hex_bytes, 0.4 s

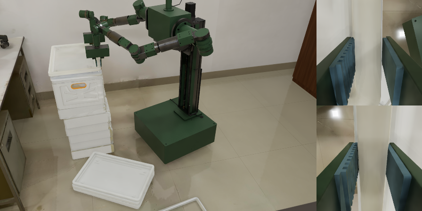R -483 874 2014, -2 100 -1, -96 -2 -26, 23. L -418 866 1777, -9 97 25, 96 2 26, 23. Base. Head -8 49. Camera 1666, 0 56 83, 100 0 0

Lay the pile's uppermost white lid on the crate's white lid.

7FD80283D8088027FFFFF7F27FF83E800800800FFF800800800800800
